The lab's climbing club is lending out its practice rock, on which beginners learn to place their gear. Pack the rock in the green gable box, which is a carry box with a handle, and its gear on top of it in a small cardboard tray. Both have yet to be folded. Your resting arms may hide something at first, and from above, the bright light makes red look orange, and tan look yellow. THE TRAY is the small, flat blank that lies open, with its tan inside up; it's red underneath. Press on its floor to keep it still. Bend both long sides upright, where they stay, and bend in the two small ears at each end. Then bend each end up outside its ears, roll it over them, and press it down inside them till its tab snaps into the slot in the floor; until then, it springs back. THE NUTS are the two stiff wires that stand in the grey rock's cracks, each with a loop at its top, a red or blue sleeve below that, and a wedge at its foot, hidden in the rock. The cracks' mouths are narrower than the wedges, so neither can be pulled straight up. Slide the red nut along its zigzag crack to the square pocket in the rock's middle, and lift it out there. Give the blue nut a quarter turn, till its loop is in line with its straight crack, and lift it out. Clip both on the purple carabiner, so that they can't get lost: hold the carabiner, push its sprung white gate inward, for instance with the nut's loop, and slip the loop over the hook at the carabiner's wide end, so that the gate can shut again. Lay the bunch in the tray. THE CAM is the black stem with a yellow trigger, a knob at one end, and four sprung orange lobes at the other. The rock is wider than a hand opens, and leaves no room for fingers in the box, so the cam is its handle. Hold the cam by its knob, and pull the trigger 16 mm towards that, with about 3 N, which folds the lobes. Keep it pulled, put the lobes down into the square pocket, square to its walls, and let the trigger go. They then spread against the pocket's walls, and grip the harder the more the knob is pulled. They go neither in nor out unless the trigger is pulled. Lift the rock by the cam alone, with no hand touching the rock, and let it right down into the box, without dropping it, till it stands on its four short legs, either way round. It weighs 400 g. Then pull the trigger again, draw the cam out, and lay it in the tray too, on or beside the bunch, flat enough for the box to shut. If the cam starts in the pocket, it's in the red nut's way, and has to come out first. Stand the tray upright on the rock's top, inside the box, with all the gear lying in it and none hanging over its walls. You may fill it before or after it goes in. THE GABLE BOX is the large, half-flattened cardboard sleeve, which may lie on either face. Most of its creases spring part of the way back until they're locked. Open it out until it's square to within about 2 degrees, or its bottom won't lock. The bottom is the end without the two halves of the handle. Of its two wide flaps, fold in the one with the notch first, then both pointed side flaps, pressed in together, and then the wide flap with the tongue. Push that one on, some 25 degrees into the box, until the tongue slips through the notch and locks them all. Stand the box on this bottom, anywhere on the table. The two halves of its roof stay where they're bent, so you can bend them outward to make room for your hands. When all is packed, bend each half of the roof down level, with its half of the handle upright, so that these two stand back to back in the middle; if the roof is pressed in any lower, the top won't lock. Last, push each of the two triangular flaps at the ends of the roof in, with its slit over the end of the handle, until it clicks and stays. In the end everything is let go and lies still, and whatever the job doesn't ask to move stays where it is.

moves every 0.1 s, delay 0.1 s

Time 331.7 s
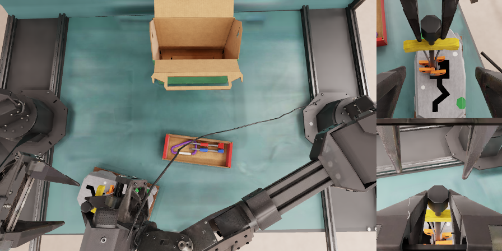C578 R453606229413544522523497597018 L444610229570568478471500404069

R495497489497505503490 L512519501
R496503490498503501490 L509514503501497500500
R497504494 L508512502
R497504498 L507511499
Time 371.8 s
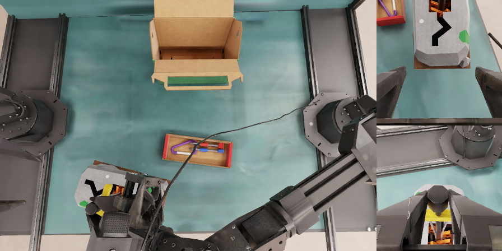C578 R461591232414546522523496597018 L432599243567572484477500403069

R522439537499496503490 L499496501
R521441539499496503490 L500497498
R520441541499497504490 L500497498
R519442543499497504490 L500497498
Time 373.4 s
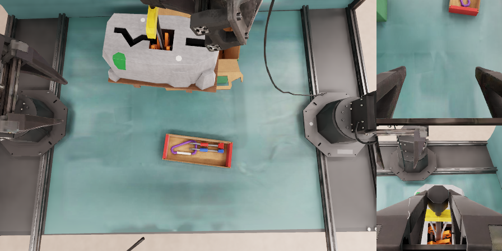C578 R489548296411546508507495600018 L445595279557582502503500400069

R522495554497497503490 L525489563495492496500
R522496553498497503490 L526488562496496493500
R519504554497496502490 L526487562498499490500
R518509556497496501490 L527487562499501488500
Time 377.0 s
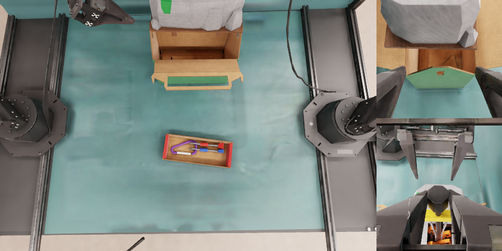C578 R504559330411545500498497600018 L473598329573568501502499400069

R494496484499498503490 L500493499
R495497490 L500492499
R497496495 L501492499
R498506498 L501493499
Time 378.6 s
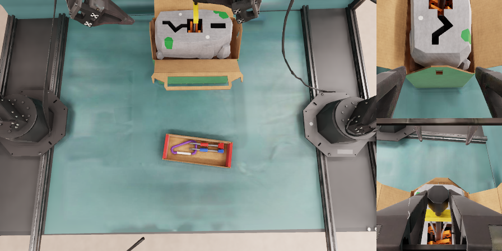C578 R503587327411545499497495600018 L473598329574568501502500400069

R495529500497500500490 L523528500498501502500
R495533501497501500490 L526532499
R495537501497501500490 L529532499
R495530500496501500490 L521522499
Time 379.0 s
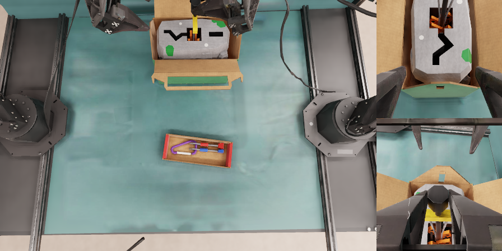C578 R504597327411545499496494600018 L481605329573568500501499400069

R495531500496501500490 L523520499501500500500
R495534500497500501490 L528522501
R496529500497501500490 L522516500
R496521500496501500490 L522513500501501498500
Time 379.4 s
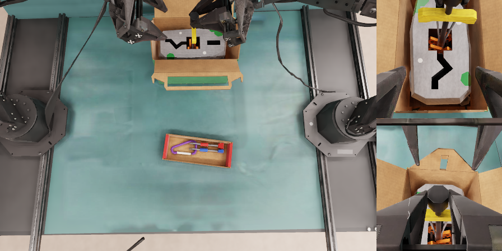C578 R503607327411546499496494600018 L489614329572569500501499400069

R496516500497501500490 L521512502
R496516500 L521513502
R496512499497500500490 L515507500
R496515499497500500490 L508501500
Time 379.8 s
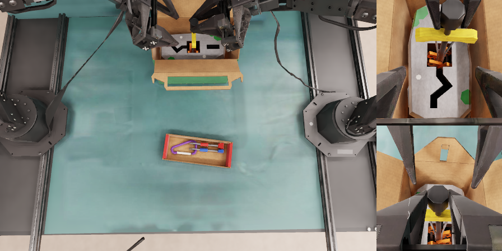C578 R504611327411546499496494600018 L495619329573568500501499400069

R496517499497500500490 L504497501
R497516499497501500490 L503496501
R497514499497501500490 L502496501
R496514499497500500490 L502497500
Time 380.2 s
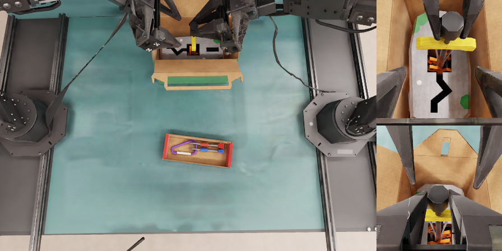C578 R504614327411546499496494600018 L496620329573568500501499400069

R496515499 L502497500
R497514499497500500490 L502497500
R499509500497501501490 L502497500
R500504502497502501490 L502497500
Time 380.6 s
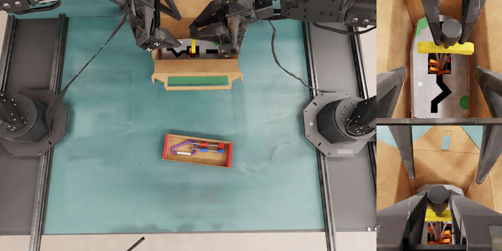C578 R504617327411546499496494600018 L497620329573568500501499400069

R500503502 L502497500
R500503502 L501497500
R499503501 L502497500
R499503501 L501498500
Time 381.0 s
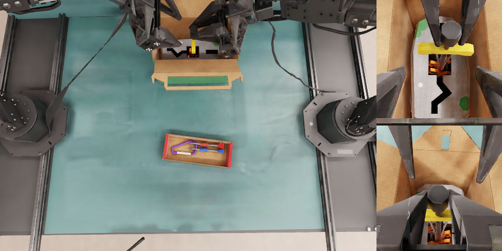C578 R504617327411545500497494600018 L497620329574568501501499400069

R499503501 L501498500
R499503501 L501498500
R499503501
R499503500
R499503500 L501498500
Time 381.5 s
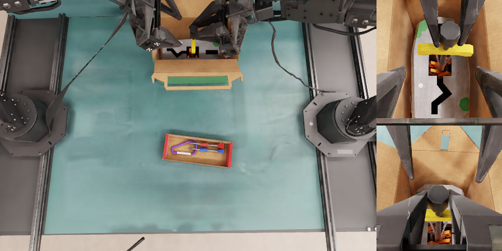C578 R504617327411545500498495600018 L497620329574568500501500400069

R499504500 L501498500
R499503500
R499503500
R499503500
R499503500
R499503500
R499502500
R499503500
R500502500
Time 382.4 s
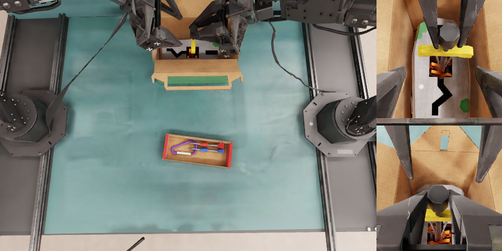C578 R504617327411545500498496600018 L497619329574568501501500400069

R500503500
R499502499
R499502499
R499502499
R500502500
R500502500
R500502500
R499502499 L505506499
R499502499 L509510499500501500500
R500503500 L511512498
R500503500 L510511498
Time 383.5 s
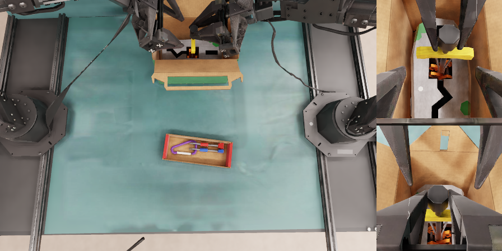C578 R504617327411545500498496600018 L499621329574568500500500400069

L508509498500501500500
L507508499
L506507500
L506507499
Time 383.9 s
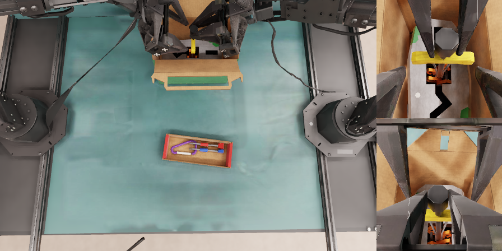C578 R504617327411545500498496600018 L501624329573568499499500400069

R500502500 L506507499500501500500
R500502500 L505505499
L503503500
L502501499
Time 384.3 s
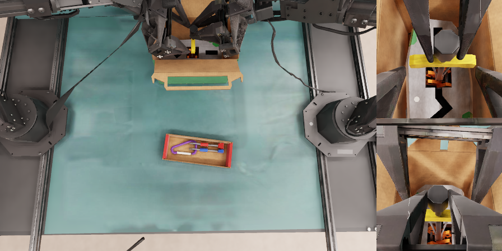C578 R504617327411545500498496600018 L502626328573568499498500400069

R500502500
hold
hold
hold
hold
R501502500
R501502500
hold
R501502500
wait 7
L501503500
L504504500
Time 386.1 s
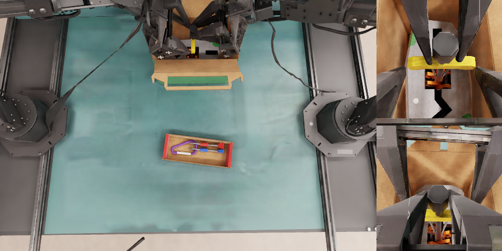C578 R504617327411545500498496600018 L503627328573568499498500400069

L505506499
L506507497499500500500
L500500500500500500500
L500500500
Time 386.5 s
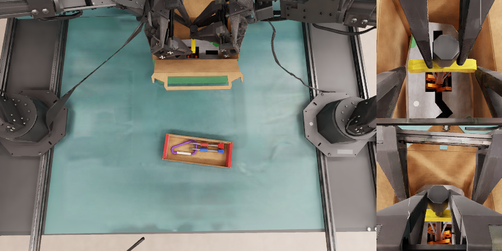C578 R504617327411545500498496600018 L504627328574567499498500400069

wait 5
L495498499
L492496499499499500500
L489495500
L490494500
L488491500500498500500
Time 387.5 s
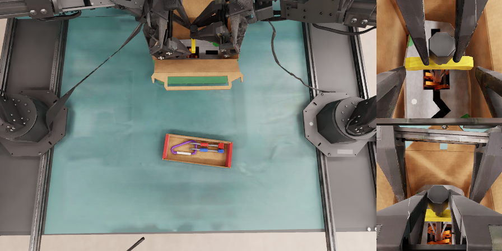C578 R504617327411545500498496600018 L503627328574568498498500400069

L485488500
L487489499
L491494500
L494497501
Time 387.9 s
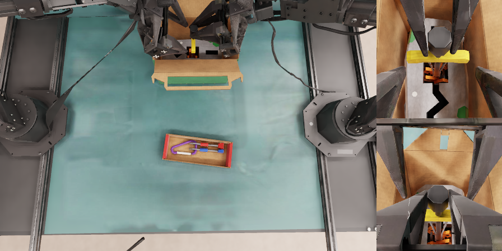C578 R504617327411545500498496600018 L500624327573568499499501400069

L495498501
L495498501
L495498501
L495498501
L495498501
L497498501
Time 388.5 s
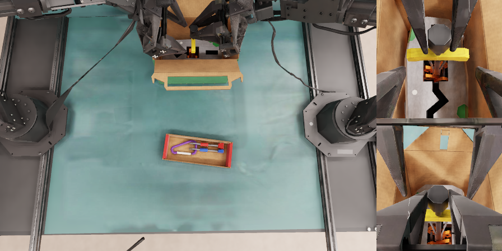C578 R504617327411545500498496600018 L500624327573568500499501400069

L498499500
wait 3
L502501501
L504504501
L506505501
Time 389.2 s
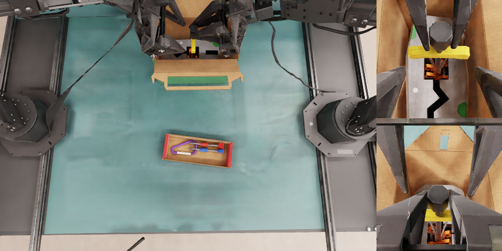C578 R504617327411545500498496600018 L499624328574568500499500400069

L508508500
L509510499499501501500
L511509499
L512508498
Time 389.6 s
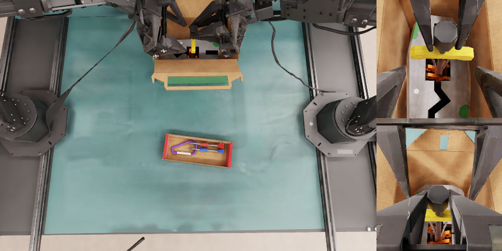C578 R504617327411545500498496600018 L500625328573568500501499400069

L512508498500503500500
L511507498
L509505498
L507504498
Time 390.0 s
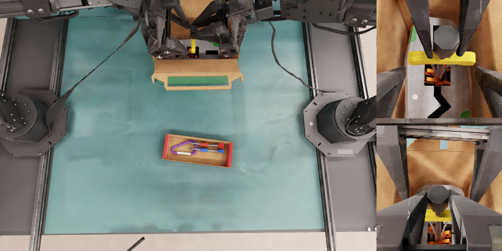C578 R504617327411545500498496600018 L502627328573568499500499400069

L508504498
L510505498
L509506498
L509508498
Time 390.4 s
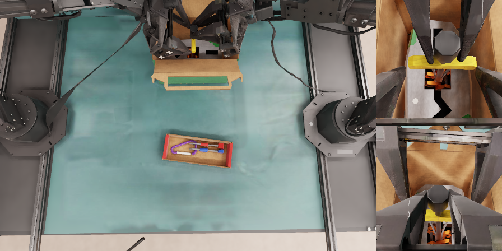C578 R504617327411545500498496600018 L503627329574568499500499400069

L510510498
L500500500500500500500
L500500500
L499500500
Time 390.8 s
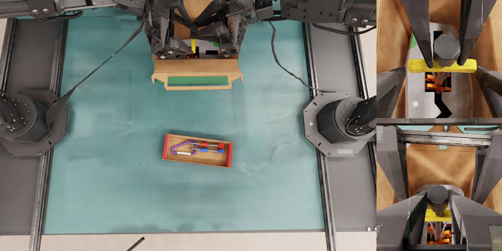C578 R504617327411545500498496600018 L504627329574567499499499400069

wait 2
L494495499
L489490499501500500500
L486488500
L485489499501501500500
L490494499
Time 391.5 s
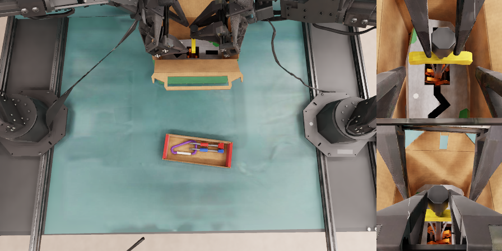C578 R504617327411545500498496600018 L501624328574567499499500400069

L495497500
hold
hold
hold
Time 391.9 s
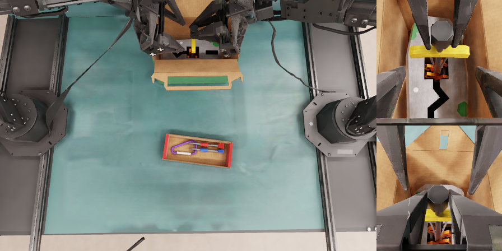C578 R504617327411545500498496600018 L499623328574567499499500400069

L502503501
L505504500
L507506500
L509508499
L510509499
L512508498
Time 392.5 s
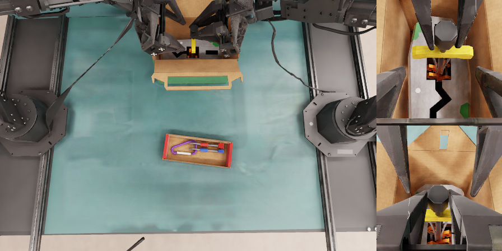C578 R504617327411545500498496600018 L499624329574567500500500400069

L513507497
L513507497
L512507498
L510505499
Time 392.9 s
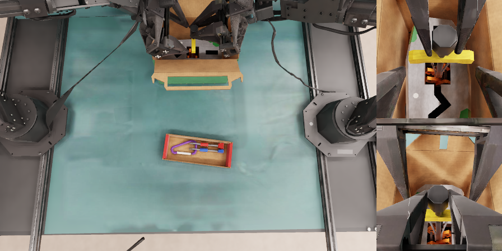C578 R504617327411545500498496600018 L501626328574568500500500400069

L508503499
L509504498
L511506498
L510506497
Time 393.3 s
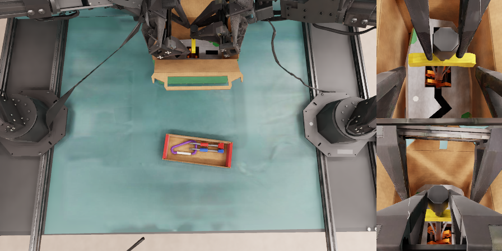C578 R504617327411545500498496600018 L503627328574567500500500400069

L510506498
L511509498
L509508497
L500500500500500500500
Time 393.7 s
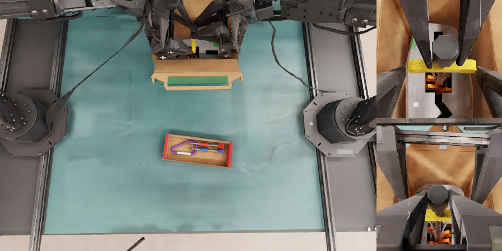C578 R504617327411545500498496600018 L504627328574567500500500400069

L500500500
hold
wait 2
L494496500
L488490500
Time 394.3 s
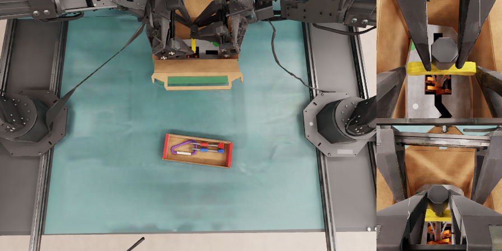C578 R504617327411545500498496600018 L505627328574567500499500400069

L483487500
L483486500500500501500
L489492500
L495496499
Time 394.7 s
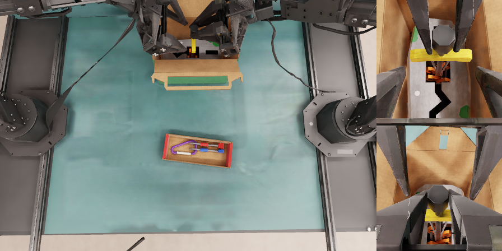C578 R504617327411545500498496600018 L500623328574568500499500400069

L498499499
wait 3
L502501500
L504504500
L506506500
